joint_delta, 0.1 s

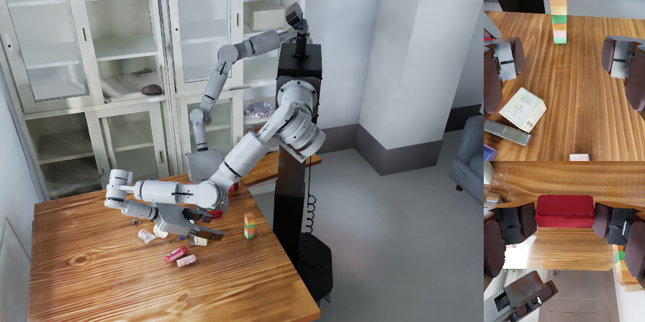R joints -15 112 112 47 24 35 61, 326 252 61, -26 60 -76, -91 -41 0, 67. L joints -132 -69 116 -50 -72 127 130, 293 406 124, -68 -46 -57, -54 84 -3, 102. Torso joints 362. Base. Camera 12 1723 1367, 11 -82 -56, -99 -13 0

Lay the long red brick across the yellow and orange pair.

R560484555558440491482499 L500500500500500500500501 B500500500
